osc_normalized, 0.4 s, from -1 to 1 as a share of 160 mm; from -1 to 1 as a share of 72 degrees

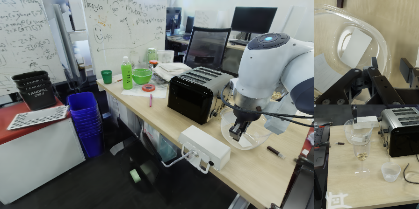R 383 18 92, 2 -29 -96, -4 96 -29, 40. Camera 263 514 468, 65 -54 -54, -63 -78 3

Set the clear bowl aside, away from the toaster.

[0.004, 0.003, 0.000, 0.000, 0.001, 0.002, 0.99]
